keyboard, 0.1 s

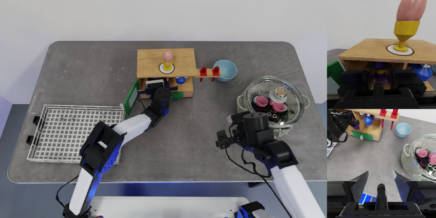R 239 712 279, -16 82 55, 96 0 27, 69. L -28 774 554, -13 18 98, 99 -1 13, 24. Camera 915, 1 89 46, 100 -1 0

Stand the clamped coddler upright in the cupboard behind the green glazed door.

L> r1 z14
